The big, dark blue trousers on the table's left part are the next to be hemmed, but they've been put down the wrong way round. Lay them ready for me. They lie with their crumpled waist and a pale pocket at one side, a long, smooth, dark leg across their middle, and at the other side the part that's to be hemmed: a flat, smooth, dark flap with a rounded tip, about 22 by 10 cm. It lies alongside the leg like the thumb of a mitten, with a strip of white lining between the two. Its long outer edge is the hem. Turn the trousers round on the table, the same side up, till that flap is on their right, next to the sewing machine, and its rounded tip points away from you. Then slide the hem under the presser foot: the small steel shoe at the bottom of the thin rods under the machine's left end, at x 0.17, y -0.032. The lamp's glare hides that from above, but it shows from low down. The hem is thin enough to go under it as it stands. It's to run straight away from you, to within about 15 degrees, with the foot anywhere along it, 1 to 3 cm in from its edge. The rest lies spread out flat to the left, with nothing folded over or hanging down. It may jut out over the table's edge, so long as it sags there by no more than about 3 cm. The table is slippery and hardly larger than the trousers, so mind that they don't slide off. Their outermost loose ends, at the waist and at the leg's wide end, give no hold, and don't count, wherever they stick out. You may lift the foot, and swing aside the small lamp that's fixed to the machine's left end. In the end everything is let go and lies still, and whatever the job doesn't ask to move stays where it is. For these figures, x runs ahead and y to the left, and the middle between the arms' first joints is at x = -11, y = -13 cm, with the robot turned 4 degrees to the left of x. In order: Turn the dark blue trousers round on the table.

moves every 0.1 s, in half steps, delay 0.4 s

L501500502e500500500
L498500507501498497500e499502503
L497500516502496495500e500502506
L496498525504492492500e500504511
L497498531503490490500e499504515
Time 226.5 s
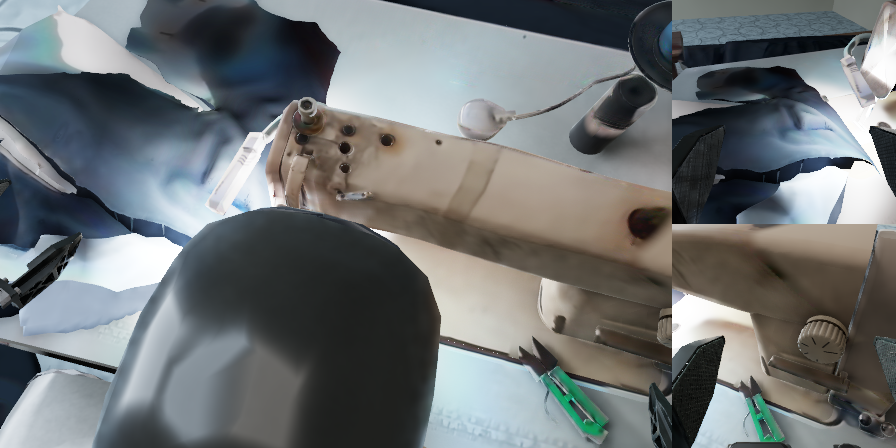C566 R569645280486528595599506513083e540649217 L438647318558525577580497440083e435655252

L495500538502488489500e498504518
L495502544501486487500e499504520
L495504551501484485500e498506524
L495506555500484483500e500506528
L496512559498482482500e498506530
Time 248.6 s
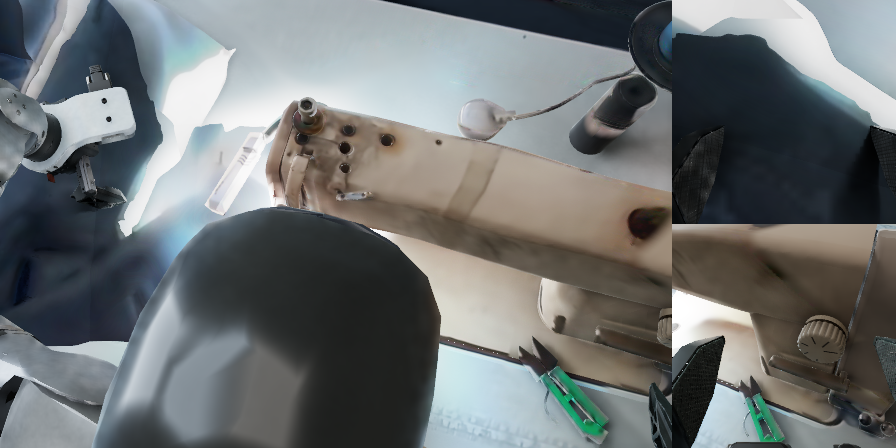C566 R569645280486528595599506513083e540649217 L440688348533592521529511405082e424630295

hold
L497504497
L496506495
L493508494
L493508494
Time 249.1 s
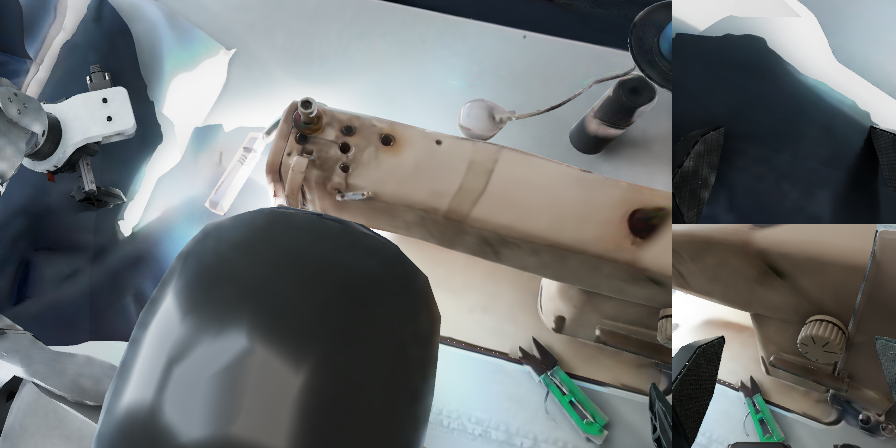C566 R569645280486528595599506513083e540649217 L440688348533592520528511405082e424630295

L493508494
L493508494
L492508495
L492510495
L493508494
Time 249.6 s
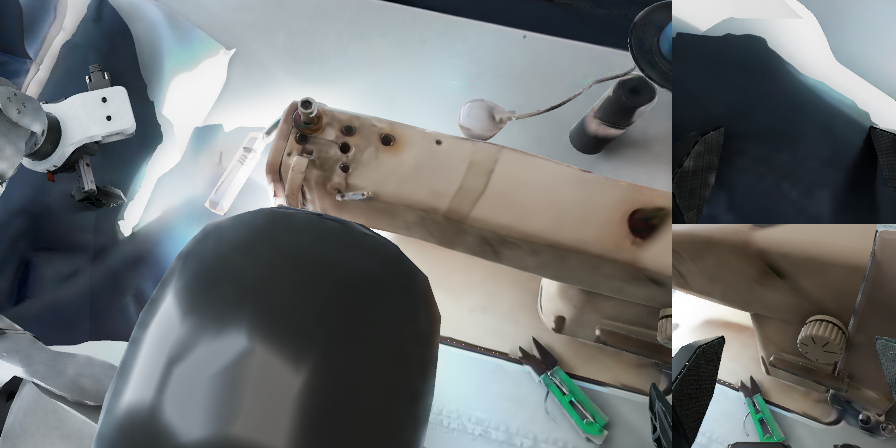C566 R569645280486528595599506513083e540649217 L440688348533592520529511405082e424630295

L495508493
L496508495
L492508495
L493508494
L495508493
L493508494
L492508495
L493510494
L493508494
L495508493
L493508494
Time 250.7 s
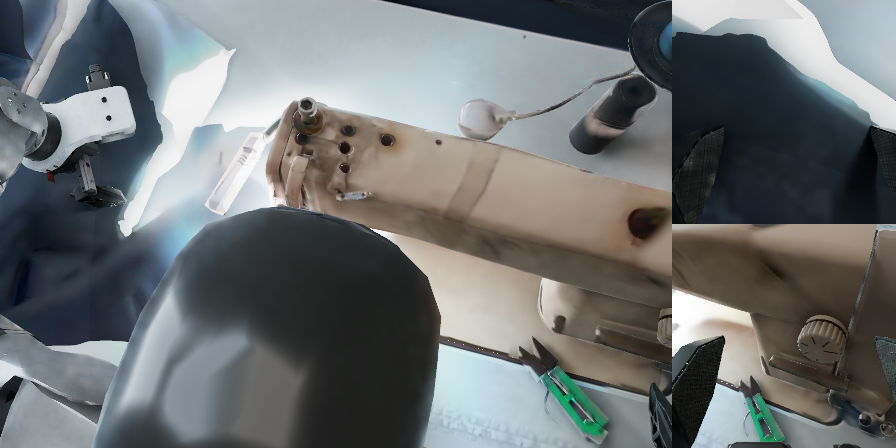C566 R569645280486528595599506513083e540649217 L440688348533592520529511405082e424630295

L493508494
L492518490494500502500
L492526484490500502500
L499534479485502501500
L503542473482502502500
L512542468484504502500
L523540464486506503500
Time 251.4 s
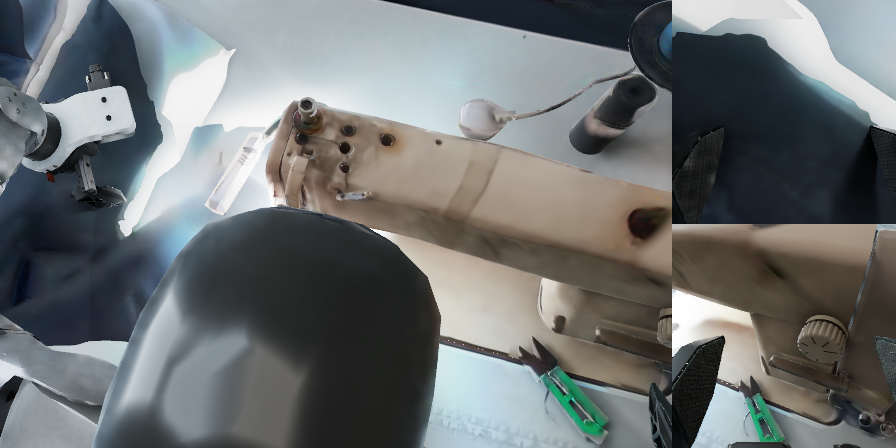C566 R569645280486528595599506513083e540649217 L440688348533592520529510405082e424630295

L535538462486508503500
L540538458484510504500
L547538455485512501500
L553538453485514499500
L553536453485514499500
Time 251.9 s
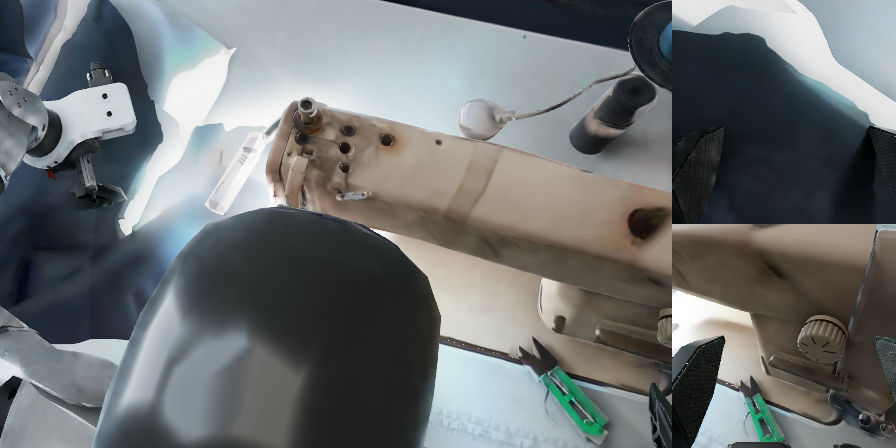C566 R569645280486528595599506513083e540649217 L440688348533593518530508405082e425630296

L547536455485512499500
L541534455484512497500
L542532457485514495500
L545528460485516493500
L543528461486516492500
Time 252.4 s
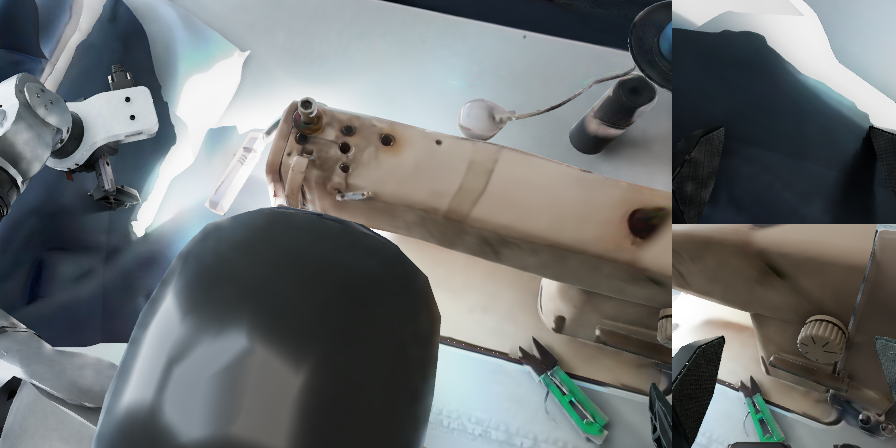C566 R569645280486528595599506513083e540649217 L444688347528594518529510405082e425630296

L544526463486514492500
L538526465486514492500
L532524467487512494500
L527524469489512493500
L527524469489512493500
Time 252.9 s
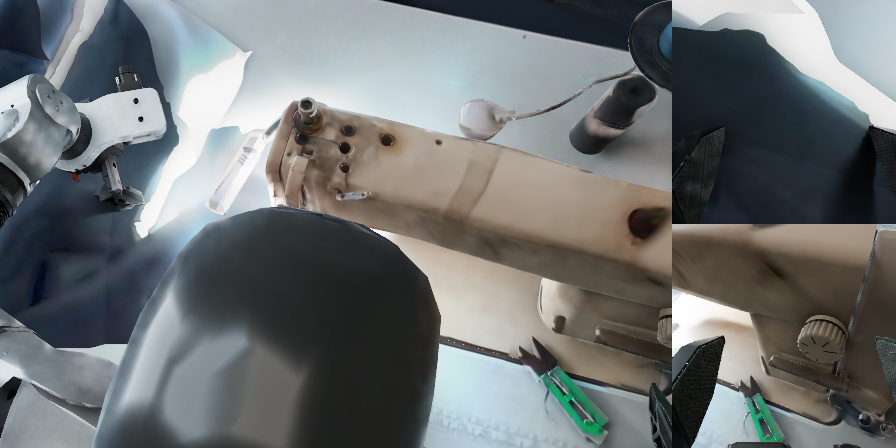C566 R569645280486528595599506513083e540649217 L445688347525595519529511405082e425630296

L527524469489512493500
L527524469489512493500
L527524469489512493500
L527524469489512493500
L527524469489512493500
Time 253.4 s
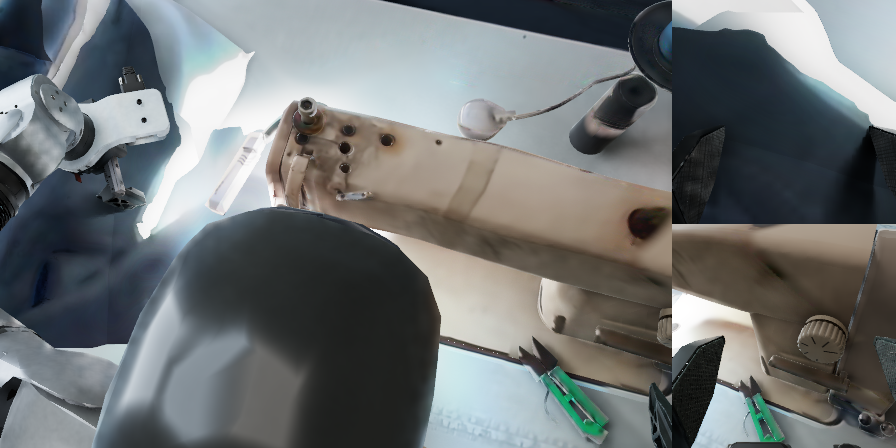C566 R569645280486528595599506513083e540649217 L445688347525595519529511405082e425630296

L527524469489512493500
L527524469489512493500
L527524469487512494500
L527524469487512494500
L527524469489512493500
L527524469489512493500
L527524469489512493500
L527524469489512493500
L500500500500500500500
hold
L502504495
L504506494
L506506493
L506508493
L506508493
L506508493
L506508493
L506506493
L506516487494504496500
L508524482489504493500
L514532475485506488500
L524538466482508487500
L536536463484510487500
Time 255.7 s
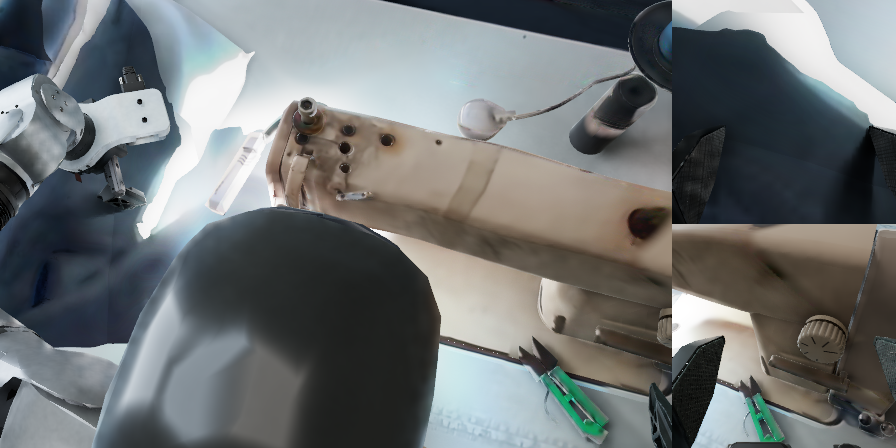C566 R569645280486528595599506513083e540649217 L445688347524595519529511405082e425630296

L547538459484512487500
L552536455485512488500
L555536452485514488500
L554534450486514490500
L551534449484514491500
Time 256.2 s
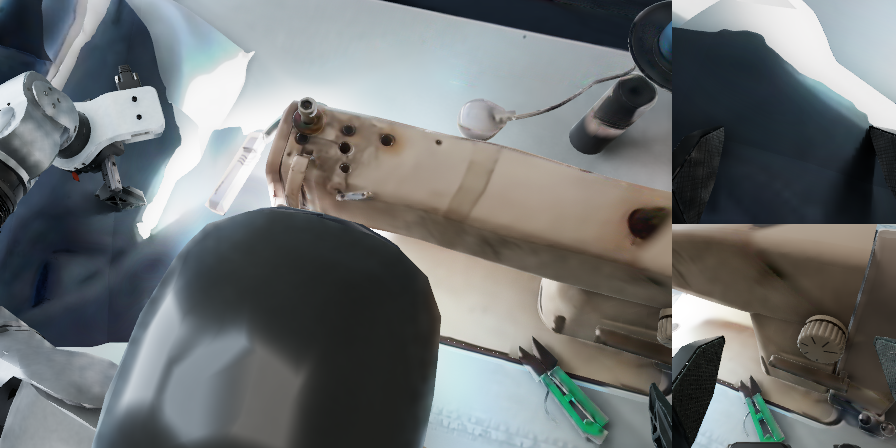C566 R569645280486528595599506513083e540649217 L445688347528595516529508405082e425630297

L548530450486514490500
L545528454485512488500
L540526458486512490500
L522526466487506494500
L512524470489504498500
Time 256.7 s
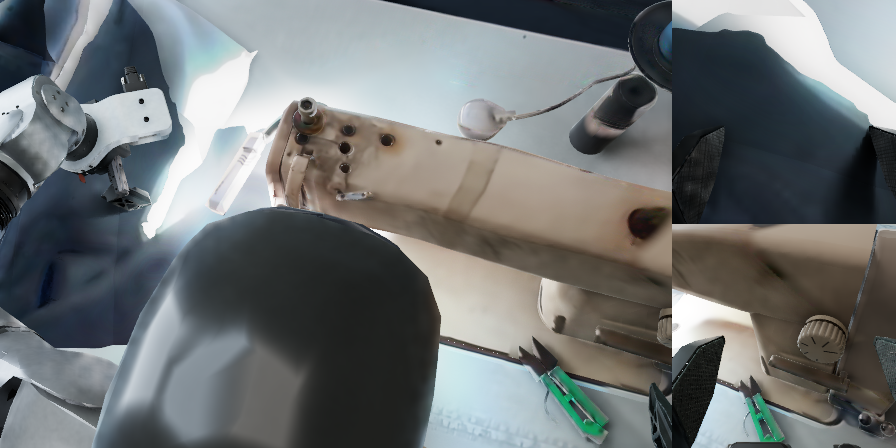C566 R569645280486528595599506513083e540649217 L447688347527595518530510405082e425630296

L507522472489504498500
L502522476489502500500
L500522477489502500500
L498522477490502502500
L497520480492502501500
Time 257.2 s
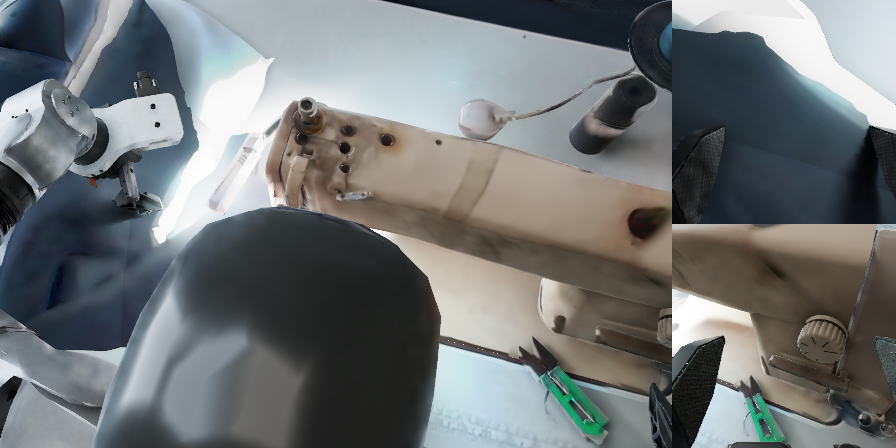C566 R569645280486528595599506513083e540649217 L450688345530594517527509404082e425630296

L497518480492502501500
L496518482492502501500
L496518482492502501500
L498518482492502501500
L498518482492502503500
L498518482492502503500
L498518482492502503500
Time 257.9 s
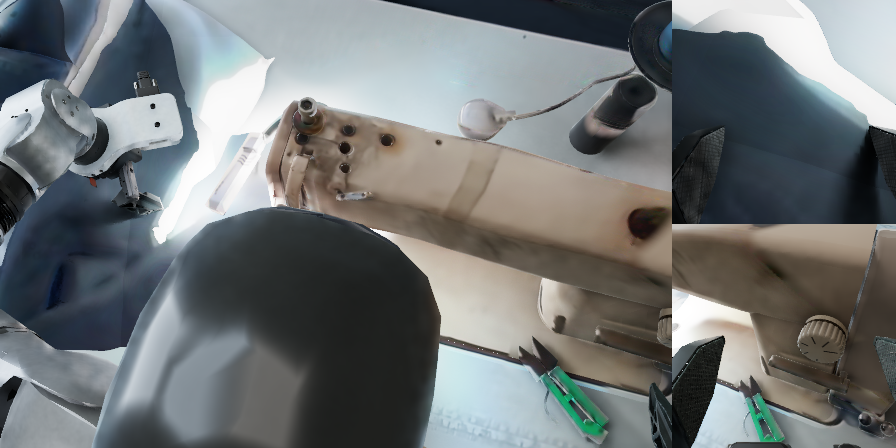C566 R569645280486528595599506513083e540649217 L450688345530594517527509404082e425630296

L496518482492500503500
L496518482492500503500
L496518482492500503500
L496518482492500503500
L496518482492500503500
L494518483492500503500
L496518482492502501500
L496518482492502501500
L498518482494502500500
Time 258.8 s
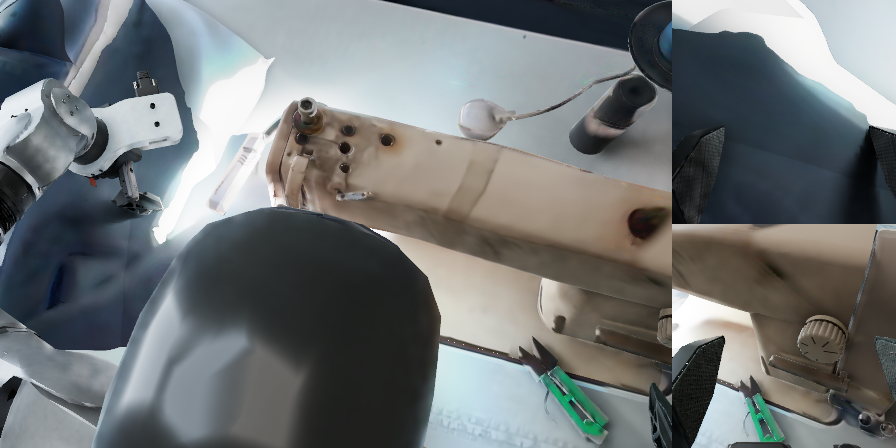C566 R569645280486528595599506513083e540649217 L450688345530594517527509404082e425630296

L498518482494502502500
L498518482494502502500
L496518482492500503500
L494518483492500503500
L496518482492500503500
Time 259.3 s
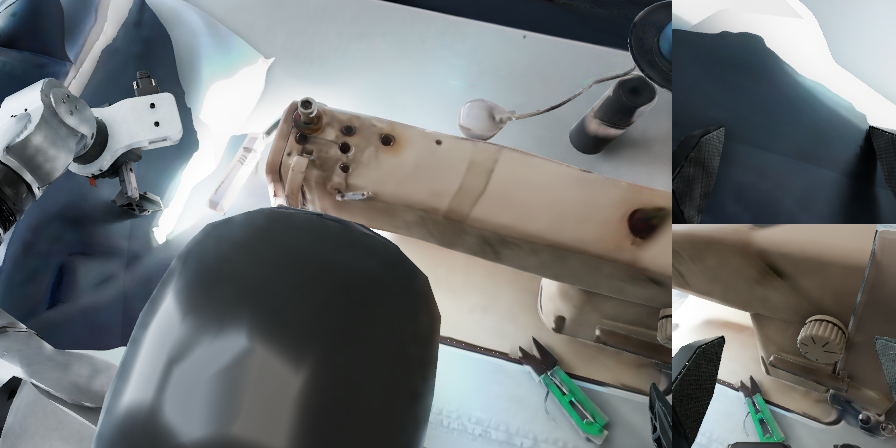C566 R569645280486528595599506513083e540649217 L450688345530594517527508404082e425630296

L496516484494502500500
L500512487
L501510491496502500500
L504508492
L503506490
L503504490
L503502490
L501500491
L501498491
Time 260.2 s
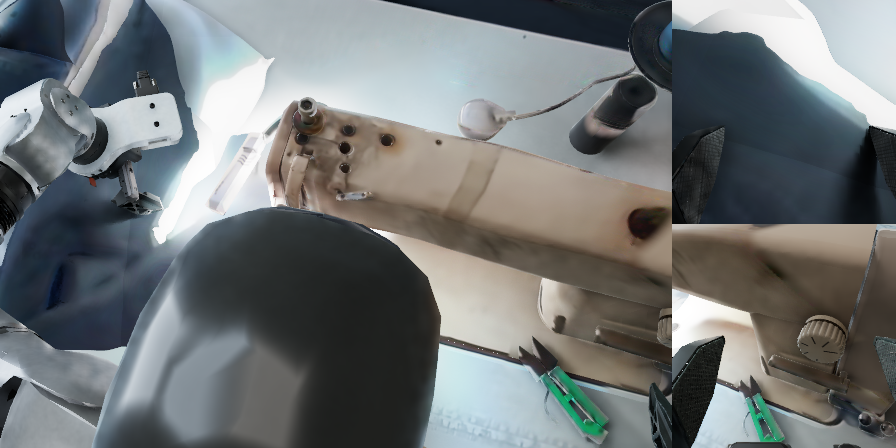C566 R569645280486528595599506513083e540649217 L450688345530594517527508404082e425630296

L499494492
L499488492
L500482494
L500468496
L499456503
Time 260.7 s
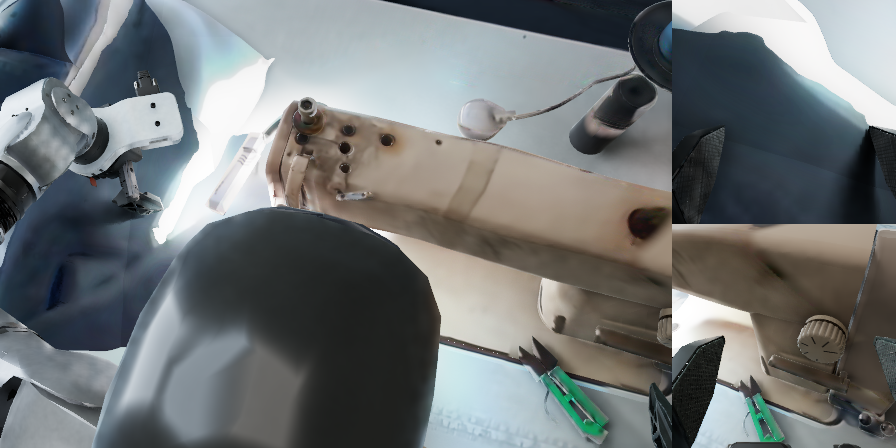C566 R569645280486528595599506513083e540649217 L450688345530594516527508404082e425630296

L488436509508496493500
L482422515514490486500
L464414513518482479500
L457412510519480472500
L478430515519488476500
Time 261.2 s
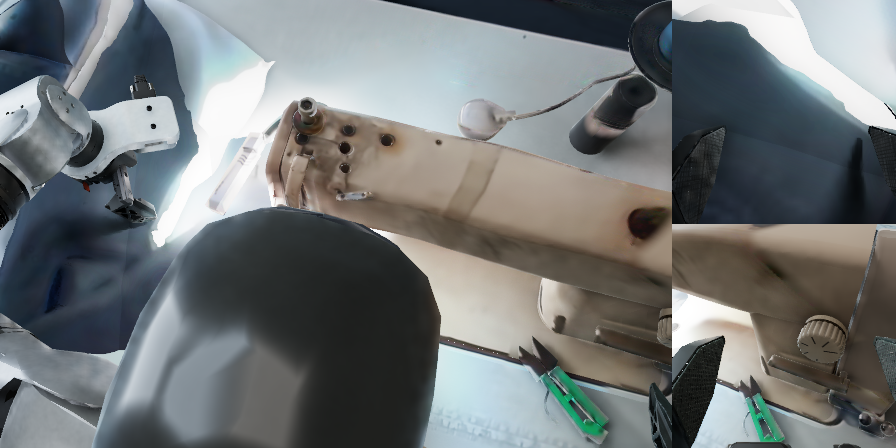C566 R569645280486528595599506513083e540649217 L449685341528595510528502404082e423627295

L505450524518498485500
L514464527516502492500
L506474521512502498500
L502474518512504498500
L502476518510504498500
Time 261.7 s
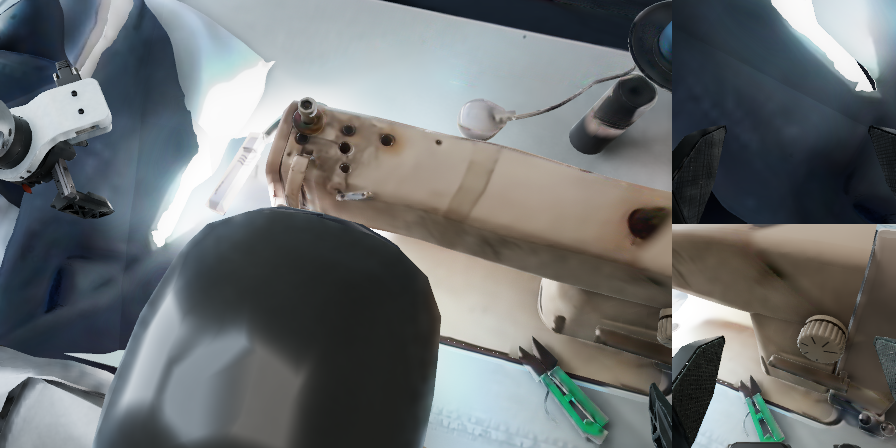C566 R569645280486528595599506513083e540649217 L440675339537591517541501409082e417619288

L503482514508502499500
L499490509
L499496503
hold
hold
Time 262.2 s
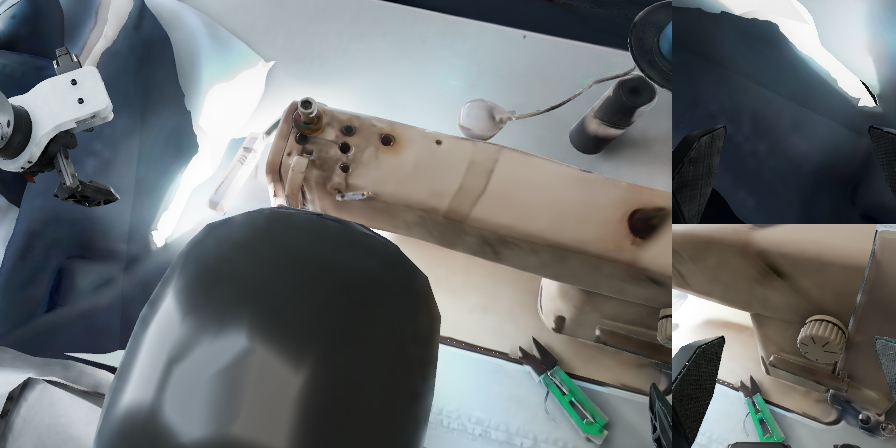C566 R569645280486528595599506513083e540649217 L442672341540589521539504408082e417618288

hold
hold
hold
hold
hold
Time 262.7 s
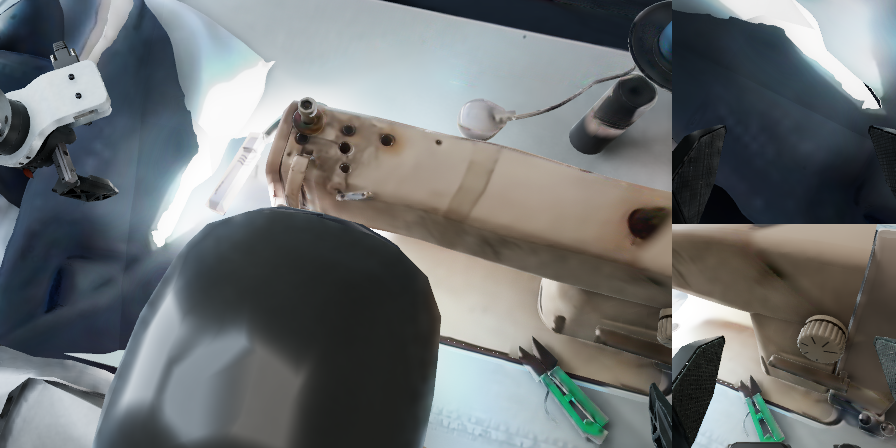C566 R569645280486528595599506513083e540649217 L442671342540589523539506408082e417618288

hold
hold
hold
hold
hold
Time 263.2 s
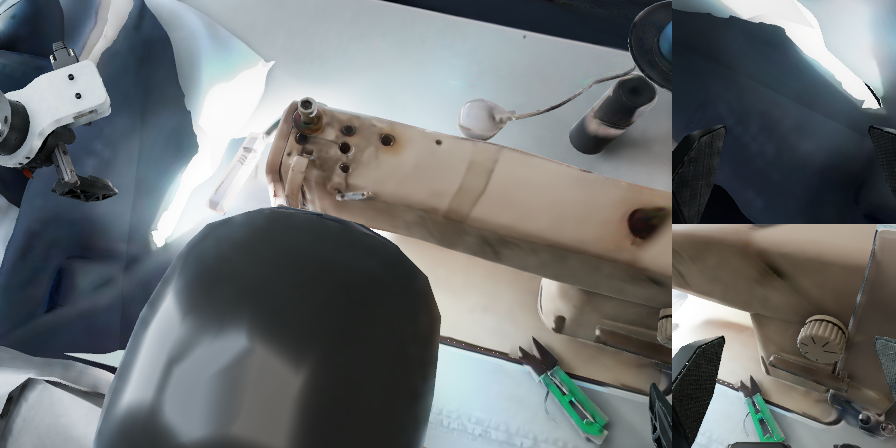C566 R569645280486528595599506513083e540649217 L442671342540589523540506408082e417618288

hold
hold
hold
hold
hold
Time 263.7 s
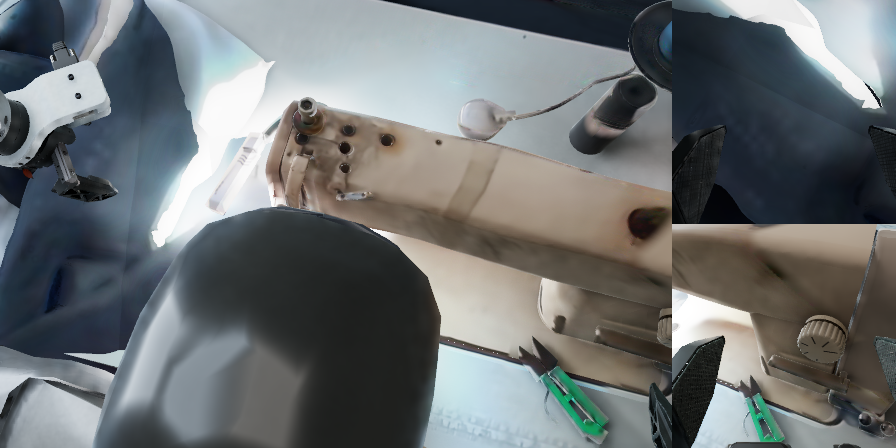C566 R569645280486528595599506513083e540649217 L442671342540589523540506408082e417618288

done
